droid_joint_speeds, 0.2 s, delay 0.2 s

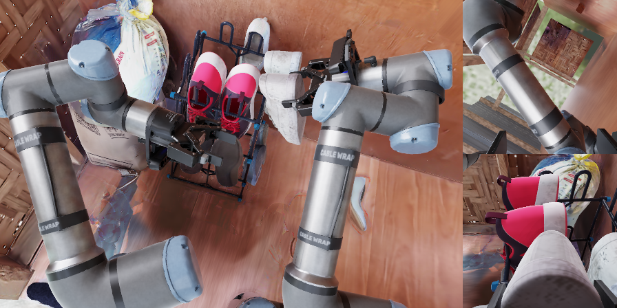R joints -84 -94 -61 -107 142 -80, 494 -78 614, 1 79 -61, 100 -1 0, 84. L joints -53 -80 -81 -207 42 -24, 279 5 647, -9 -99 9, 87 -12 -48, 87. Camera 3 -14 1227, 42 2 -91, 28 -95 11

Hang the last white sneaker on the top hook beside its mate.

[-0.01, 0.02, -0.08, 0.07, 0.05, 0.00, 0.51, 0.00, 0.00, 0.00, 0.00, 0.00, 0.00, 0.00]
